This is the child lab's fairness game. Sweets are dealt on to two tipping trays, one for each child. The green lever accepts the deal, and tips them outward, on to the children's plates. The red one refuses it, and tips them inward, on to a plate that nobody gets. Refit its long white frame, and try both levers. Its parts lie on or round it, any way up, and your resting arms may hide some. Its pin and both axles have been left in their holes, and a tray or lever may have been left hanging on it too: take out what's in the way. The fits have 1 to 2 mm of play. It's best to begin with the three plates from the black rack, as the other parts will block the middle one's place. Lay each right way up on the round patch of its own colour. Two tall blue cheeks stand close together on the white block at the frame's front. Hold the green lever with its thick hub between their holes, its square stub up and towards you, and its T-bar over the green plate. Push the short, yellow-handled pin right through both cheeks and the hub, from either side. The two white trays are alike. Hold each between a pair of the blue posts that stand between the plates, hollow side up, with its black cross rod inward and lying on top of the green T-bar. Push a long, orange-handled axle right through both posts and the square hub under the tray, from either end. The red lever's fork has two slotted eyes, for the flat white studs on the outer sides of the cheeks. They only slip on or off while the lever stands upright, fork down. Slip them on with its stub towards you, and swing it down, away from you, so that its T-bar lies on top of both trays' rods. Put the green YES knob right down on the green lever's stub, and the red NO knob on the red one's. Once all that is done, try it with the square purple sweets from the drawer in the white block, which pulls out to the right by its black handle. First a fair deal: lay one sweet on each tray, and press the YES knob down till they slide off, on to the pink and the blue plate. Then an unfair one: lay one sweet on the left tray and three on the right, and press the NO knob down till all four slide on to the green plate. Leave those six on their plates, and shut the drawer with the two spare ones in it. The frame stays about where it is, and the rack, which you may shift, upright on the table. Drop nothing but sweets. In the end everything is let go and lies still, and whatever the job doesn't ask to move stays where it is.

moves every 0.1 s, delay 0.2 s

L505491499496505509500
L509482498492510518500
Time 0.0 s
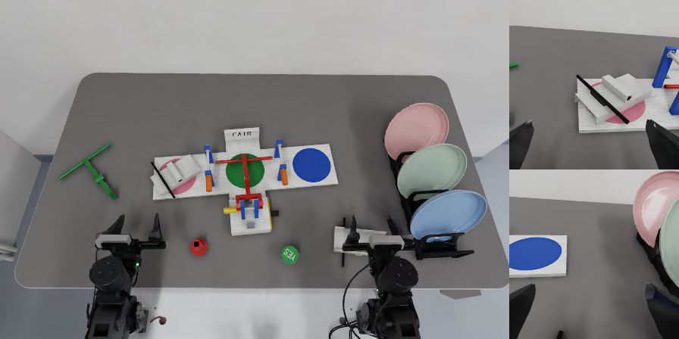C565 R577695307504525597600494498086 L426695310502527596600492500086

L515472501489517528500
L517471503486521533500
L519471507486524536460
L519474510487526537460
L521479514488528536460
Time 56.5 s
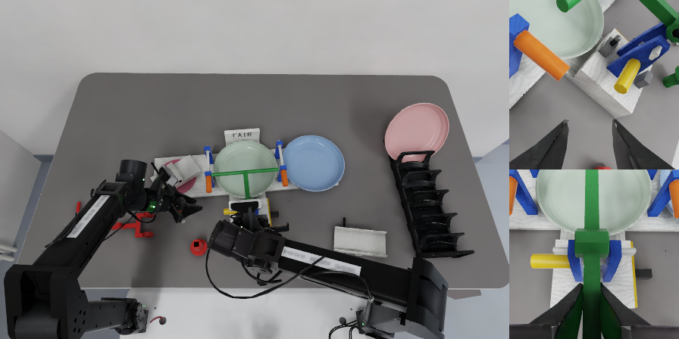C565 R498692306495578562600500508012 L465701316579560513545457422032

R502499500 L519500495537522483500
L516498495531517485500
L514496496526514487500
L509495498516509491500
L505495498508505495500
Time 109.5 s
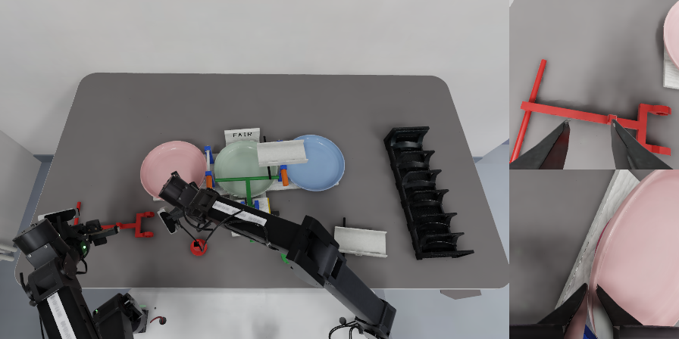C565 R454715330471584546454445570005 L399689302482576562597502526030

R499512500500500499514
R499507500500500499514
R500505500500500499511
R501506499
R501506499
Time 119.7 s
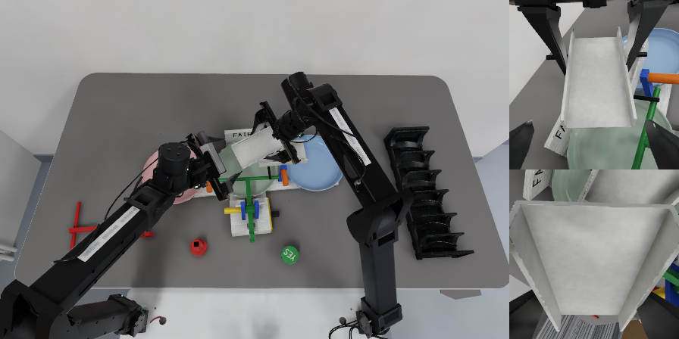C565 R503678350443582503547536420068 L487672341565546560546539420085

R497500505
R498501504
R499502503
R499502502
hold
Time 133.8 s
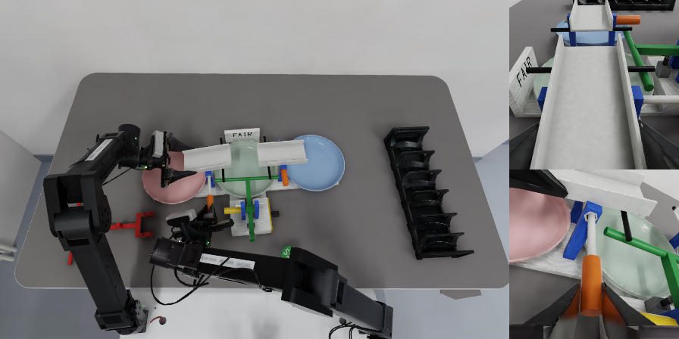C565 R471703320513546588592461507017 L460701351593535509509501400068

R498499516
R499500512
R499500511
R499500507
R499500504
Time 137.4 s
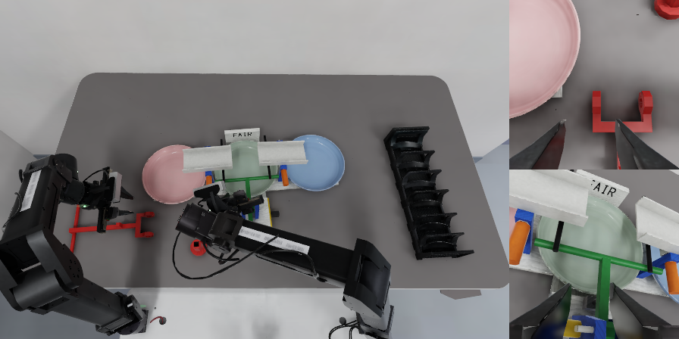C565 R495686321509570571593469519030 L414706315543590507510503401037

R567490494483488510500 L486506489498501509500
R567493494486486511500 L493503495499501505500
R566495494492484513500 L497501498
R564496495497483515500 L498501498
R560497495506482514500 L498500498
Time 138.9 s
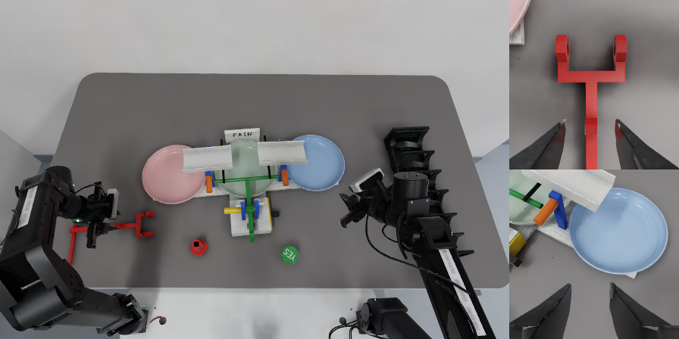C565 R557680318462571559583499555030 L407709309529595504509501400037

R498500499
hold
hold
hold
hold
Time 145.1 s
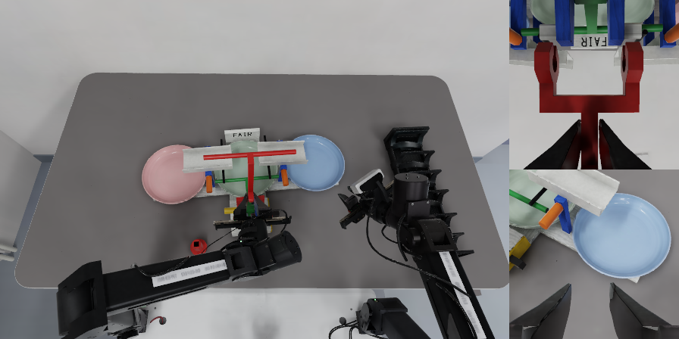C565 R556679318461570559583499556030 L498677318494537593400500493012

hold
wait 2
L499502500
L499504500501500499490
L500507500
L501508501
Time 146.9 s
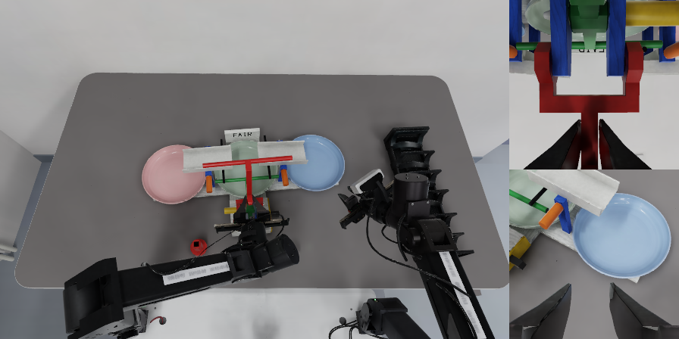C565 R556679318461570559583499556030 L498683319493536593400501492012

L498505508475500497500
L498506508475500498500
L498507507476500498500
L498508507479500498500
L498509507481500498500
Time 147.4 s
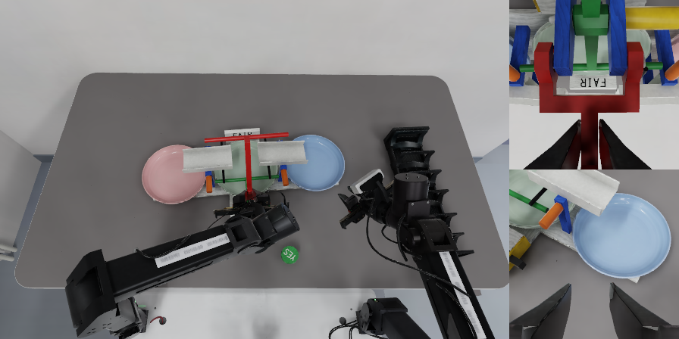C565 R556679318461570559583499556030 L498685323495567574400501492012

L499510507483500498500
L499511508483500498500
L499513507483500499500
L499513506483501498500
L499514504483501498500
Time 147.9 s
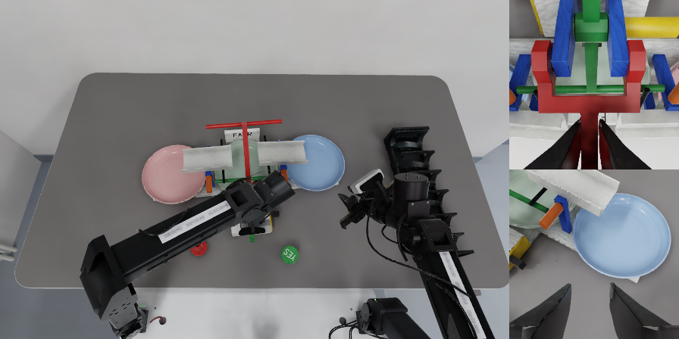C565 R556679318461570559583499556030 L497688327497585552400501492012

L499515503483500498500
L500515502484500499500
L500514501485501499500
L500513499487501499500
L500511498488500499500
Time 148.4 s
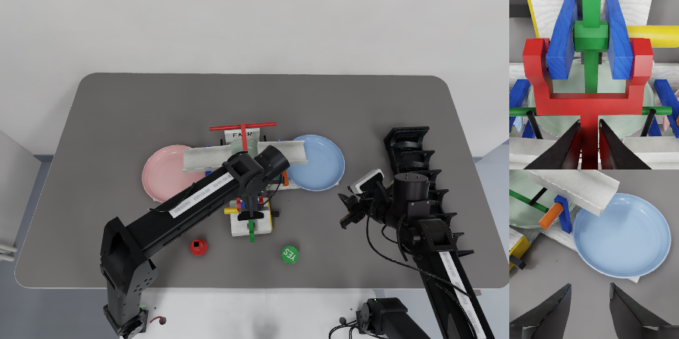C565 R556679318461570559583499556030 L497694329499595531400501491012

L500510497489500499500
L500510497490500499500
L500508497493500500517
L500506497496501500517
L500503495497501500511
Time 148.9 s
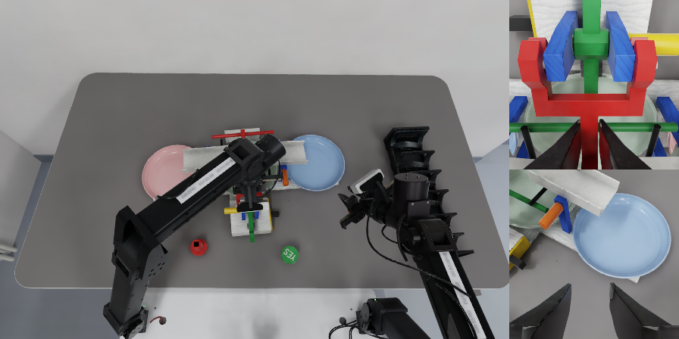C565 R556679318461570559583499556030 L497697330500598518400501490017

L501502495497501499500
L501501495497500499500
L501501495497500499500
L501501495
L500501496
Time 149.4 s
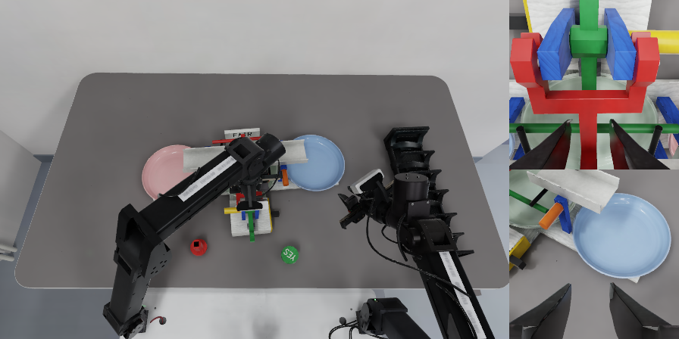C565 R556679318461570559583499556030 L497697330500598518400501491028

L500501498
hold
hold
hold
L500489498
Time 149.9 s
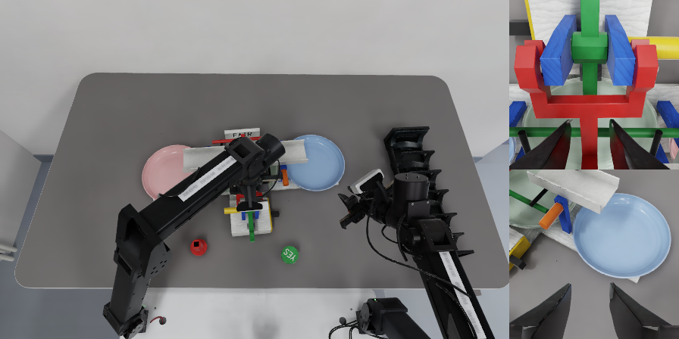C565 R556679318461570559583499556030 L497698329500599516400501491028

L500477496
L487474493496493497500
L474478491492486495500
L457492489488475490523
L447504486486468486523
L449512481485464483513
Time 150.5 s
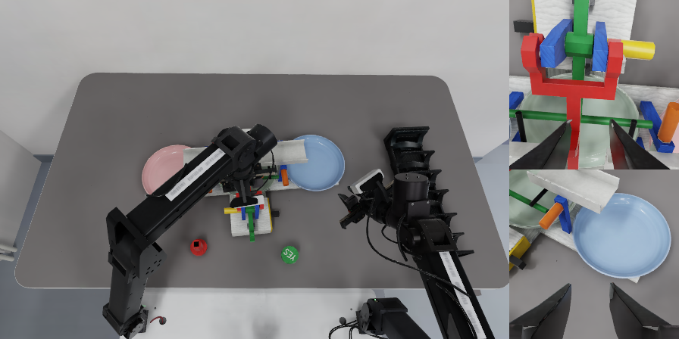C565 R556679318461570559583499556030 L488689327504600508403505475037

L455512479486463482500
L463512473486464482500
L466513470487464482500
L472514467487464481500
L476514465488464480500
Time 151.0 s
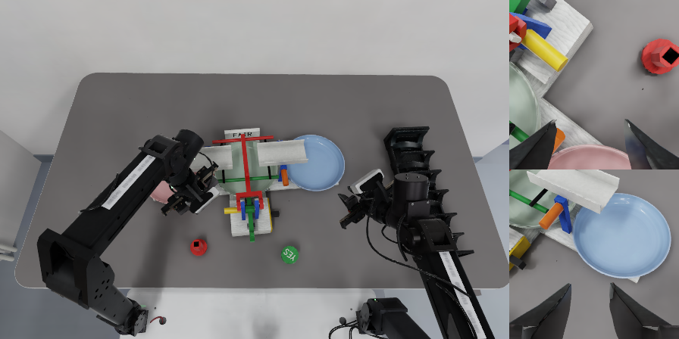C565 R556679318461570559583499556030 L463697314528595491437512424050

L483514464489464480500
L488514464489465480500
L495510473492472483500
L499507481494479486500
L501502493499489491500
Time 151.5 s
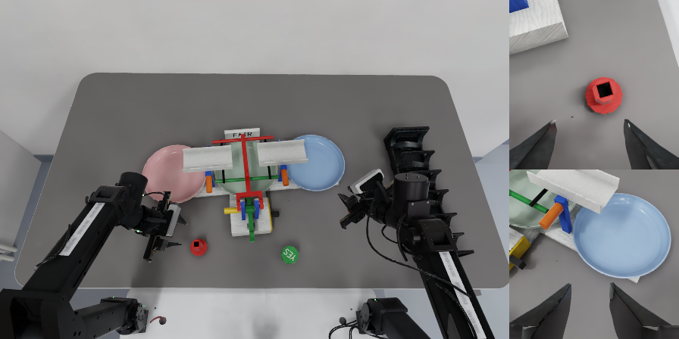C565 R556679318461570559583499556030 L453705296557582496489502401050

L502499499501495496500
L502497503
L502497502
L502497501
L502497501
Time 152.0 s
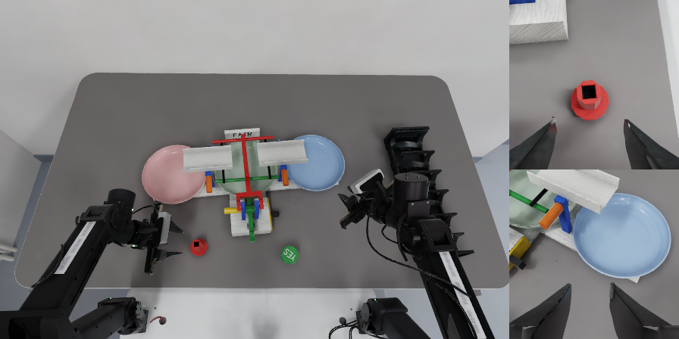C565 R556679318461570559583499556030 L453706294563578500500500400050

L501498501
hold
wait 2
L508509500500497499500
L516519501500494499500
L519522502500493499500
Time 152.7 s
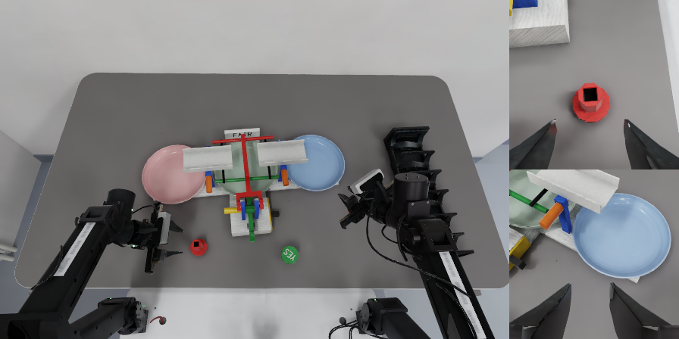C565 R556679318461570559583499556030 L454707293564577501500501400050

L518520506501494499500
L515518506501496500500
L512516506
L506510506501498501460
L501505505501498501460
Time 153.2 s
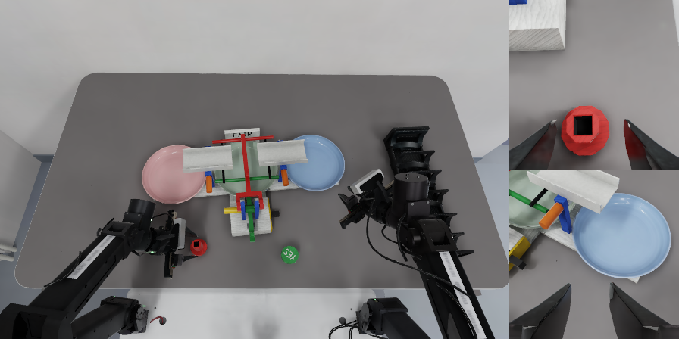C565 R556679318461570559583499556030 L463716293565576504506500400050

L499502503501499501463
L498502502500500501478
L498502501500500502478
L498502501501500502478
L498491501
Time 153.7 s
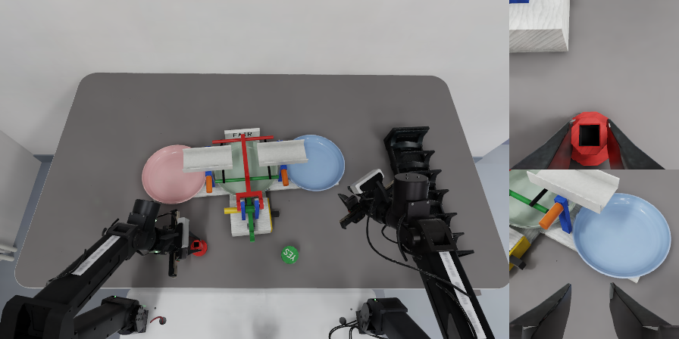C565 R556679318461570559583499556030 L464717294565575505507500400023

L498480501
L500473500
L500475497
L500486496
L500495496
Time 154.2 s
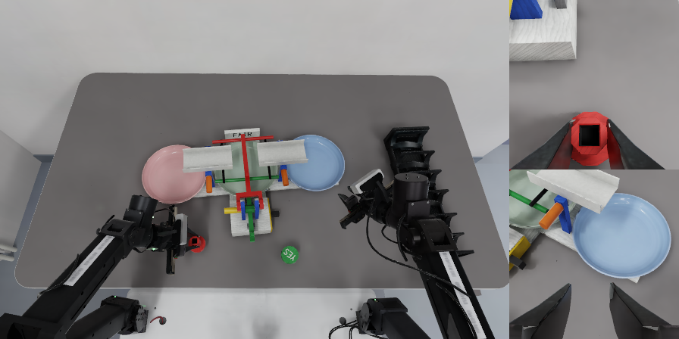C565 R556679318461570559583499556030 L463709295564577507507503400023

L501499498
L501498499
hold
hold
hold
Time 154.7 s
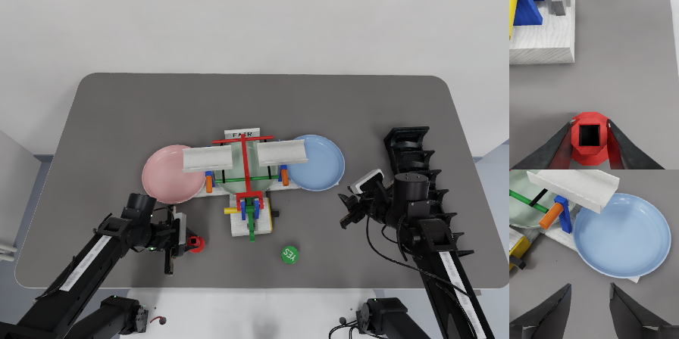C565 R556679318461570559583499556030 L463707294564577506507502400023

hold
R492496495492498506500 L508494500508507499490
R483492489484495511500 L515488499517514498490
R473485481474494518540 L522482500528522498490
R467483476468494522540 L526479501533526498490
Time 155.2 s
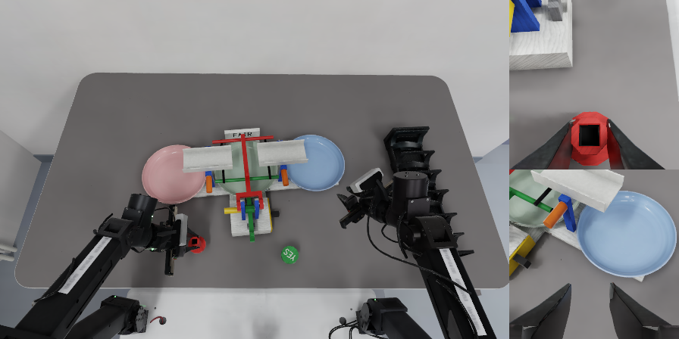C565 R554678316455573552581509558030 L466705293565575507499510400023

R464483472464495524529 L528477503537527498490
R464482471462496524509 L528477503538527497490
R465481472461498522500 L528477503539527497490
R465480472460499521500 L529476503540526497490
R466479473460500520500 L529475504541525496490
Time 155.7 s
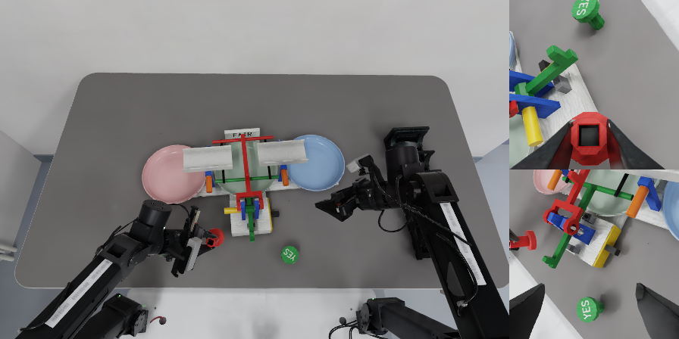C565 R538670307427567510564563544071 L479695292574565515463559428023

R468478474461501518500 L530474504541524495490
R474481480468502514500 L530473504542523495490
R480484485474502510500 L531472503543523494490
R490490492485502506500 L531472503544521493490
R496494496492501503500 L531471503544520492490
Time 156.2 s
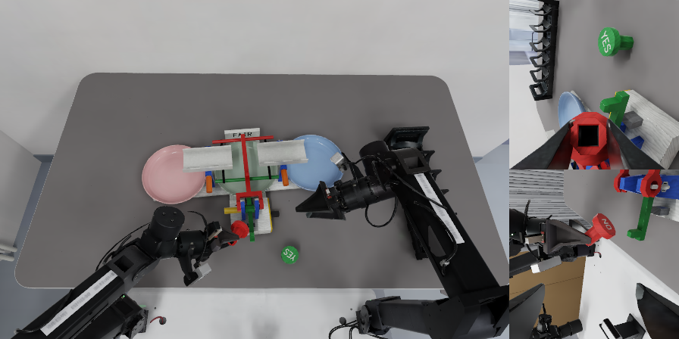C565 R525662298412544481544590503071 L493684291586547518453588494023

R499497498497501501500 L531470503544519490490
R500498498 L531470502544518489490
R500498499 L525474501536515490490
L520477501530511491490
L511485501518505494490
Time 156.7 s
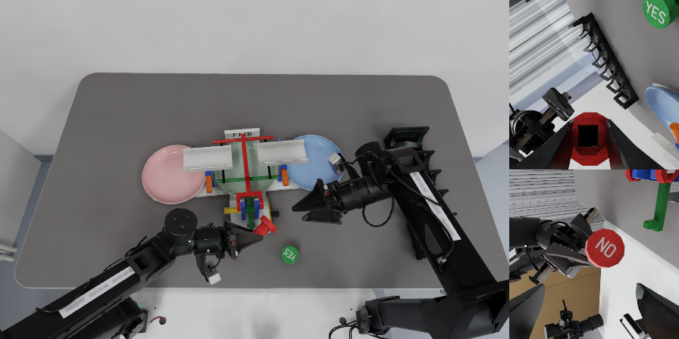C565 R524661298411541480542591498071 L507673290596525512473576559023

L505491501509501497490
L501495502503500499490
L500497503
L500498503
L500499503
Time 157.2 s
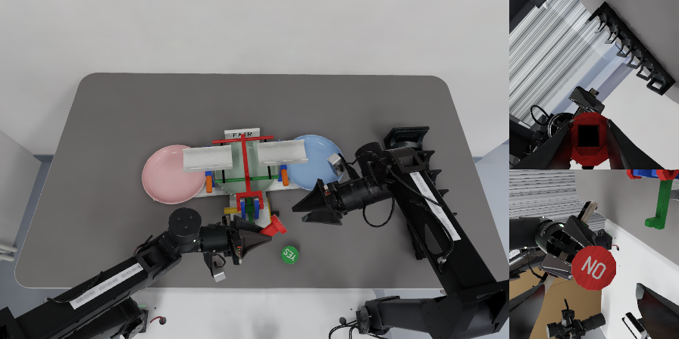C565 R524661297411540480542591497071 L510670290598519509480568570023

L500498503
L500499503
L500499502
hold
hold
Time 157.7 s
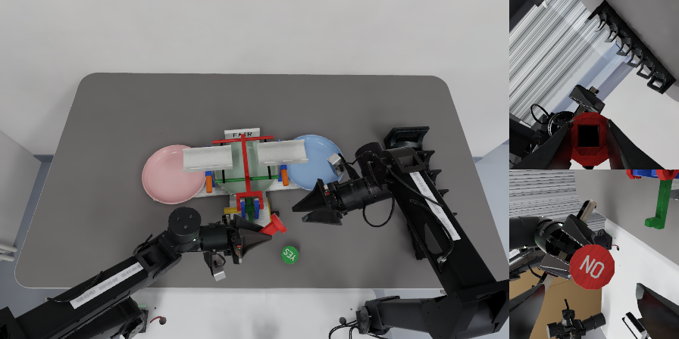C565 R524661297411540480542591497071 L510669290598518510480568571023

hold
R490505497
R480510494499500500500
R475512494
R477511496
R481509497
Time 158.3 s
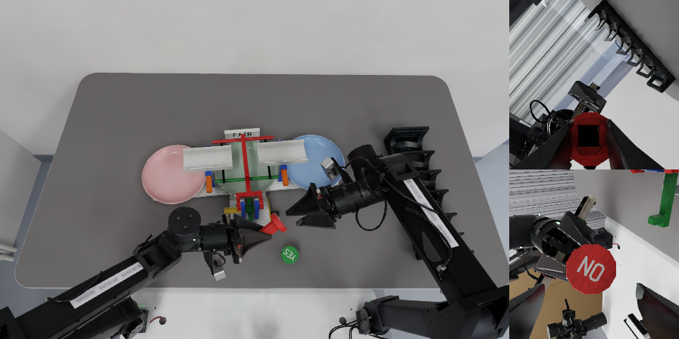C565 R518663295411540478542591496071 L510669290598518510480568571023

R483509498
R490507500500501499460
R496504502501501499460
R499503502501501499460
R499502501501500500460
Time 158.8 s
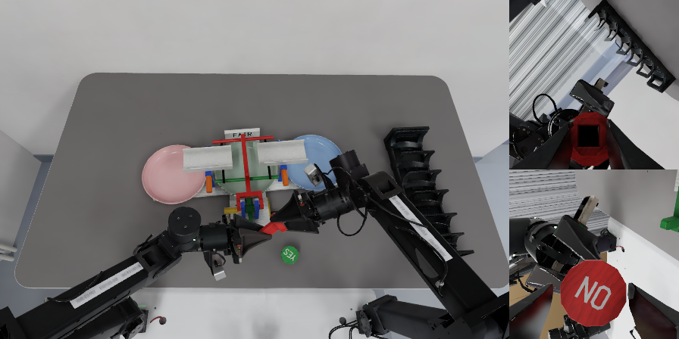C565 R512666294411540479542591494045 L510669291598518510480568571023

R499502501501500500460
R499502500501500500460
R499502500
hold
hold
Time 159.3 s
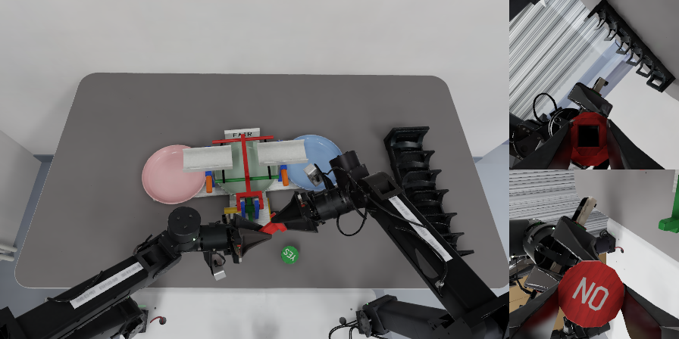C565 R512666294411540479542591494045 L509669291598518510480568571023

hold
L500499499500500499522
L500499499500500499522
L500499499500500500518
R502500500
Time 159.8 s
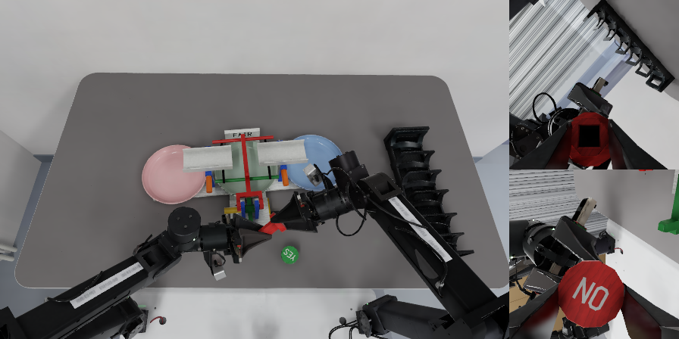C565 R511666294411540479542591496045 L510669291598517510480567571042

R502500500 L499502500
hold
hold
L486498499
L473496497
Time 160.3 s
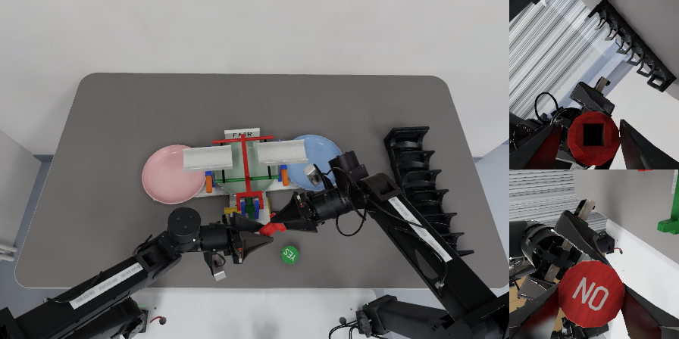C565 R512667294411540479542591495045 L510669290598518510480568571044

L469496495
L471498493
L483500495
L494501496
L499502498
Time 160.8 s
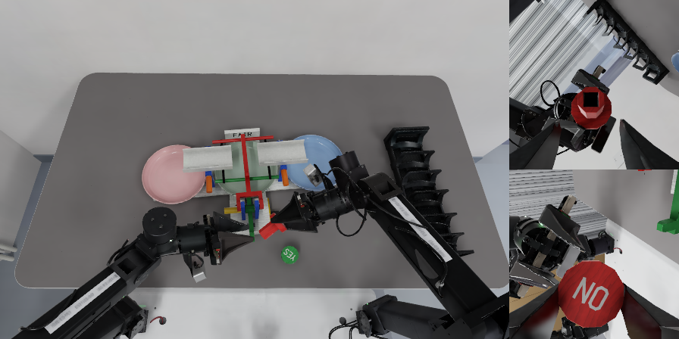C565 R512667294411540479542591495045 L498666290598518512479567571044

hold
hold
hold
R495501512507499492490
R490503523513497484490
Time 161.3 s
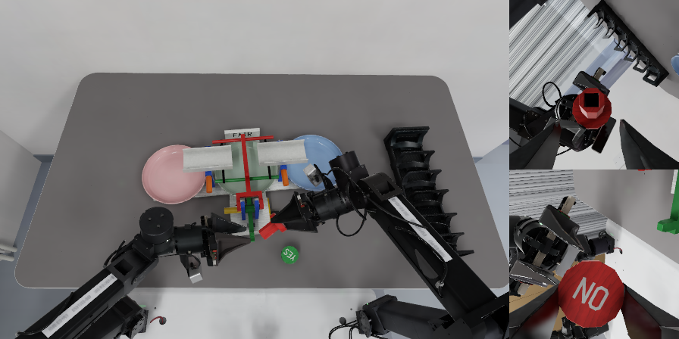C565 R512667294411540479542591495045 L497667289598518511479568571044

R486506537522496475490
R485510543526495470490
R485511547529494467490
R486511547530493466490
R487510547530493466490
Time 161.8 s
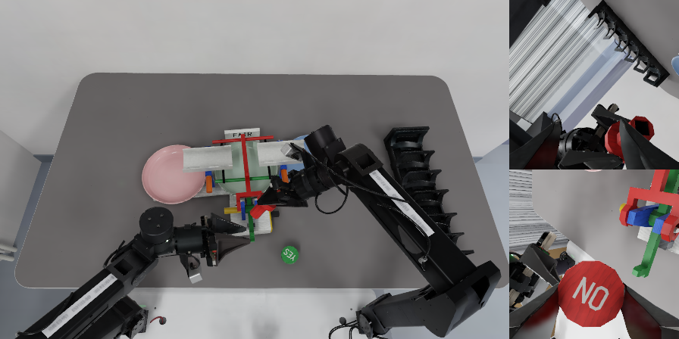C565 R504668310433573491570567525045 L497667289598518511480568571044

R487509548530493467490
R489510546528493469490
R491511543527494471490
R497516527517496481490
R501519514509499490490
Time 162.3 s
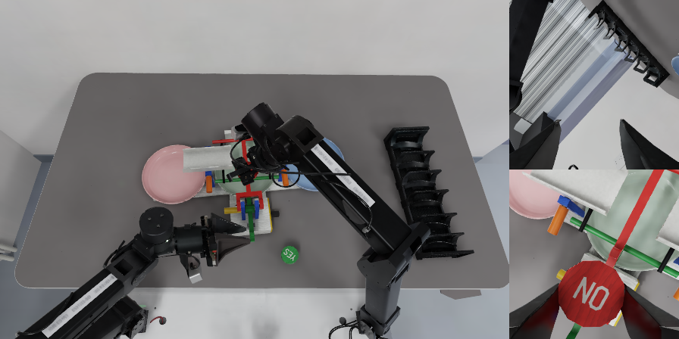C565 R496672331473594522583511555045 L497667289598518511480568571044

R503512508504501497490
R501504506503501499490
R501498505503501500490
R502498504503502500490
R502499504
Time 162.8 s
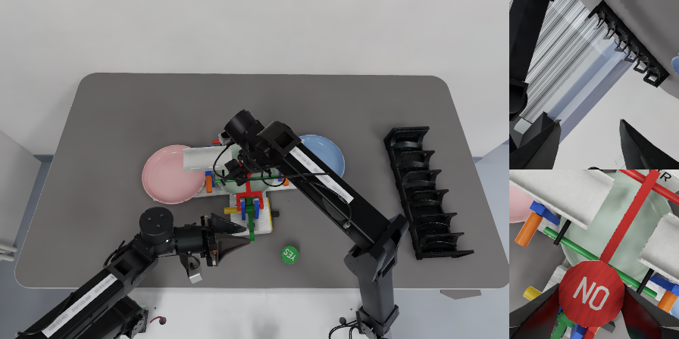C565 R496678333480594526582502558045 L497667289598518511480568571044

R501499504
R501500502
hold
hold
hold
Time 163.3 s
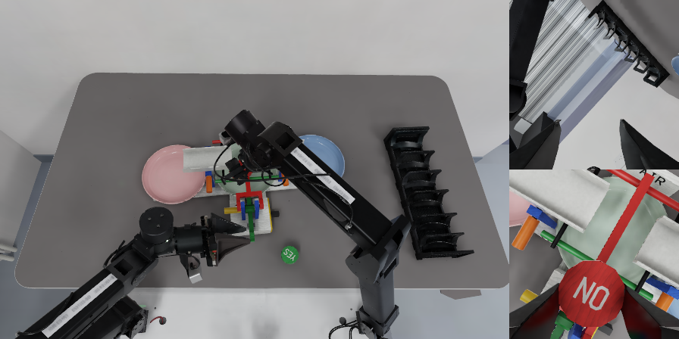C565 R496678334480594529583500556045 L497667289598518511480568571044

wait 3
R500501501
R500503502
R500507501
R500509501
R500511501
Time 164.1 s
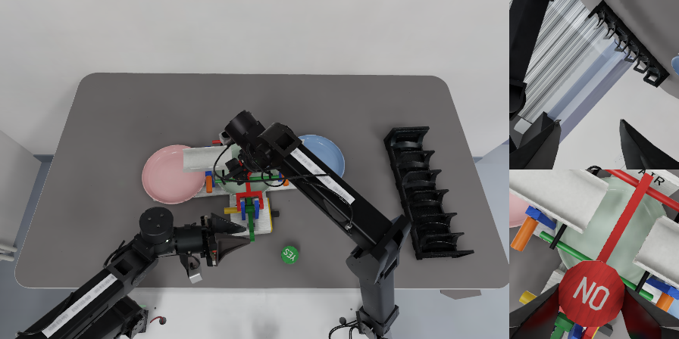C565 R496679334480594529583500556045 L497667289598518511480568571044

R500511502
R500513501
R500513501
R499507502
R499502502
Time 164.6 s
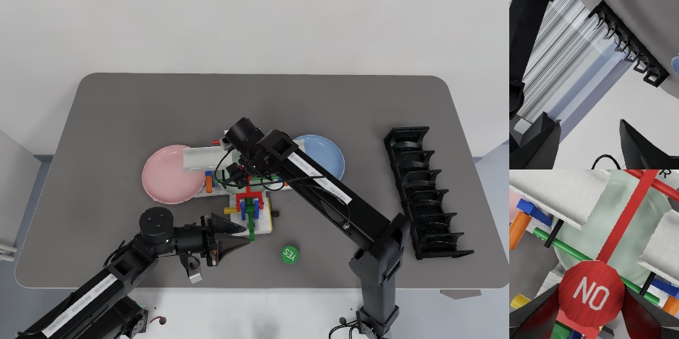C565 R496685334481594529583500556045 L497667289598518511480568571044

hold
hold
hold
hold
R500501501500500500520 L491503503491494500500
R500501501500500500520 L481505506482488501500
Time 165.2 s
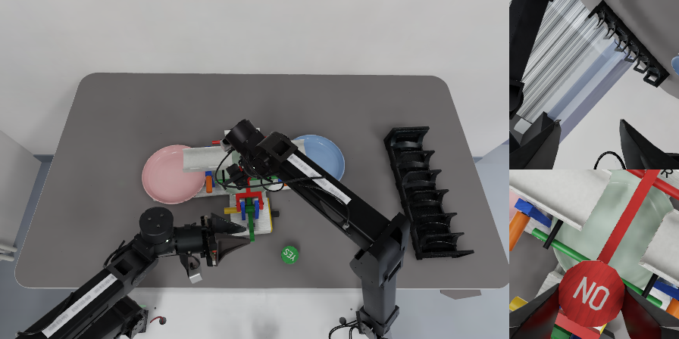C565 R496685334480594529583500556045 L497667289598518511480568571044

R500501500500500500517 L471509509471480501500
L465512511464476500500
R503489496 L462514511461473498500
R506477492 L462514511460473496500
R513475481500495499500 L462514510461472494500
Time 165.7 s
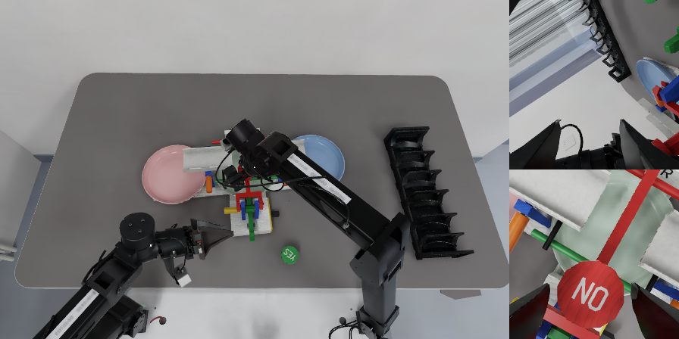C565 R496685334481594529583500556064 L484669293592526530465588532044

R519480471500490499500 L462513510462472493500
R526503459498481498509 L462512509463471491500
R530521452498474497509 L463511508464470489500
R531529449499471498505 L464511507465470486500
R530527451500470501500 L463511508466470485500
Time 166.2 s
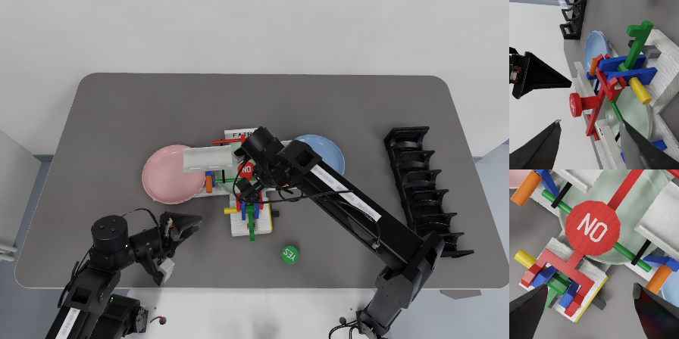C565 R507682319479595523571499570072 L466674299577539551477591465044

R529526451501470502500 L464510507468470483500
R529526451501469503500 L466509506470470482500
R528525453501471503500 L467509506471470481500
R527524455502472504500 L467509507472469480500
R519517466502478504500 L467509507473468479500
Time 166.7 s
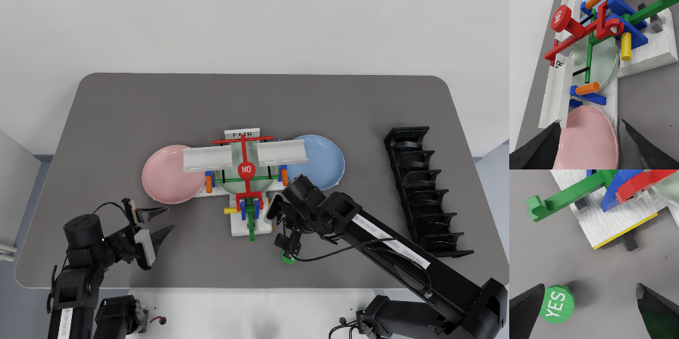C565 R524696295470595510533500594072 L447679305558551563525563426044

R512511475501484504500 L467508507475468479500
R504504488501491503500 L467508507477468479500
R500500494500496502500 L466508507478467479500
R498498498 L472507506482473482500
R498498498 L479505505487478486500
